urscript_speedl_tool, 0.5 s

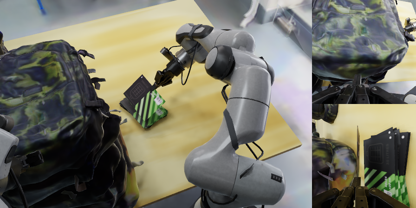R -11 1124 915, -72 56 -41, 46 83 31, 2. L -284 628 300, 2 83 56, 94 -21 27, 0. Camera 1252, 0 81 59, 100 0 0

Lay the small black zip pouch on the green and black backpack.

speedl(in_tool([0.006, -0.155, -0.099, 0.00, 0.00, -0.01]), a=5) # right
rq_move(255) # right
speedl(in_tool([0.000, 0.000, 0.000, 0.00, 0.00, 0.00]), a=5) # left
rq_move(255) # left
